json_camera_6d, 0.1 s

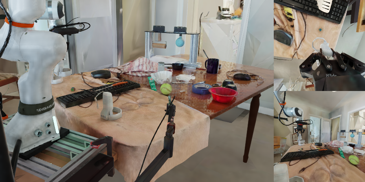R -444 -185 1420, -3 94 35, -63 25 -73, 37. Camera 492, 0 -94 -34
{"arm": {"position": [-0.444, -0.185, 1.420], "rotation": [0.776, 0.242, -0.583, -0.630, 0.252, -0.734], "gripper": 0.037}}

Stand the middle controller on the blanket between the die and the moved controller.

{"arm": {"position": [-0.459, -0.164, 1.446], "rotation": [0.765, 0.220, -0.605, -0.644, 0.258, -0.720], "gripper": 0.000}}
